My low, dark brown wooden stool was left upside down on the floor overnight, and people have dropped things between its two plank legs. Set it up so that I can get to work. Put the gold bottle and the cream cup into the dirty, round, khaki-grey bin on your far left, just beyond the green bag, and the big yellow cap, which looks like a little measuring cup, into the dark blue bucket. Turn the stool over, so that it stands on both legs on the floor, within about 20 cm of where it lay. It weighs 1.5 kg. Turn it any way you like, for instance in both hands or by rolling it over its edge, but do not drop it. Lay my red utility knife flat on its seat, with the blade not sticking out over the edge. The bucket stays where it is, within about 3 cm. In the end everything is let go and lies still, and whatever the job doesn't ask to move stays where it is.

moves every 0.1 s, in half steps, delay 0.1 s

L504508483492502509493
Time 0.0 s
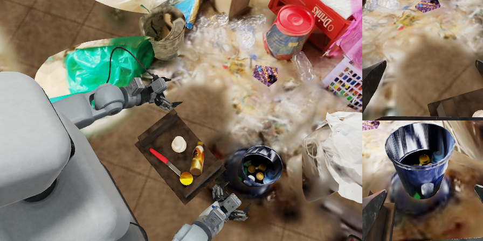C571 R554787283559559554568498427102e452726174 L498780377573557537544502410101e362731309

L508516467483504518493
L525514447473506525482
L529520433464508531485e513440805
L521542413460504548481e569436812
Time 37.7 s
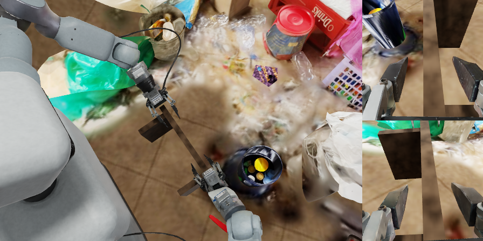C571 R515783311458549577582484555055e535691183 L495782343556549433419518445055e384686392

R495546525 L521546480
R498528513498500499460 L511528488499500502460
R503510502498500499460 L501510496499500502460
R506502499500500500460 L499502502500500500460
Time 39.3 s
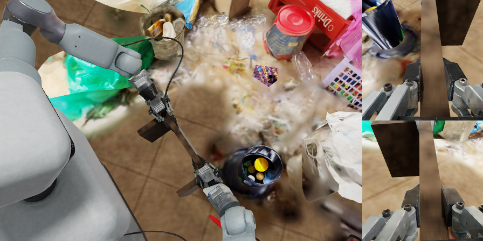C571 R513786314461549577580478555022e535693184 L496785338558549435419523445022e385688391

R475456476519500476490 L477454477515500474490
R472470474521500473490 L472470474518500471490
R468482468523500470490 L470482470520500468490
R467486467524500468490 L468486468521502466490
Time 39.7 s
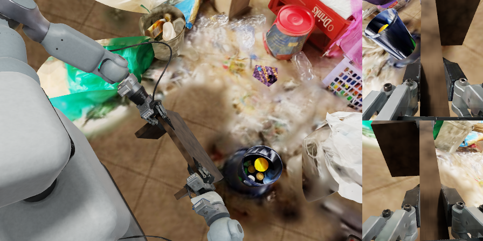C571 R509779309470545584573455551022e531689176 L492779334568545441426545450022e377683390

R468494466525502467490 L467494467522500464490
R467500467527502465490 L468500468523500463490
R471512468527502465490 L470512470523500463490
R476518471526500462490 L475520473524500461490
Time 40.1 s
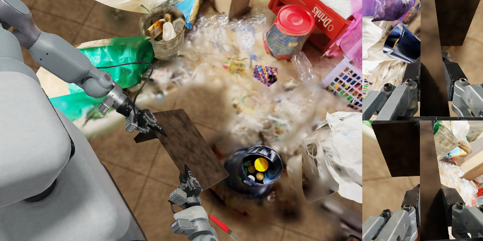C571 R502779302481535592557428539022e526689170 L485779327578535448442572462022e372684388

R479530474526500462490e470546498 L479532478524498461490e494556474
R483538476527502465490e468556505 L482540480523498463490e497566469
R489548480525502467490 L487548484522498464490
R493552485525502467490 L492552490522498464490
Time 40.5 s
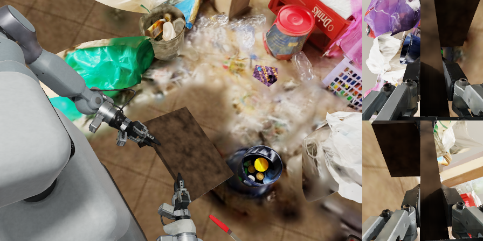C571 R497786297489522597534409524022e520698171 L480786321585521452465591477022e373695382

R498560489524502468490 L497560493523498467490
R500566490523502470490 L497568493522498469490
R503562492519502472490 L501564498518498471490
R505558496516502477490 L504562501514498476490
